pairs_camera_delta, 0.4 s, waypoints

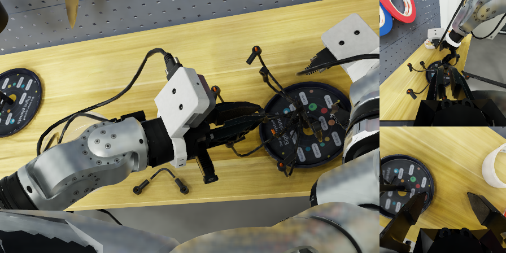R 228 -43 730, 12 -3 99, 82 -56 -12, 82. L 71 -13 643, 93 -25 26, 35 80 -49, 10. Camera 697, -33 -40 -85

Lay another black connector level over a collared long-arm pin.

R: position x=+4 y=+2 z=-1 rotation rx=-0.5 ry=+1.2 rz=+0.6 | L: position x=+2 y=+2 z=-8 rotation rx=-0.2 ry=+1.2 rz=-0.2 grip=-7
